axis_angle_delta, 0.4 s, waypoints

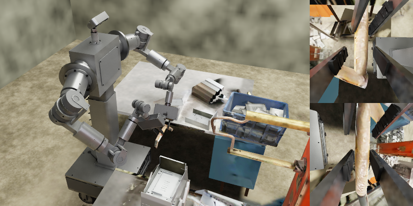R 388 -64 144, 42 27 -87, 90 1 44, 28. L 396 -14 139, 0 -50 -87, -100 0 0, 51. Camera 864 -1474 1404, -28 78 -56, 94 34 0

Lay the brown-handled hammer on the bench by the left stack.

right rotation: 0.54 -0.70 0.46 0.1; gripper: 0.0
left position: -0.1 -0.3 -0.4; rotation: 0.23 -0.31 -0.92 0.1; gripper: 5.1
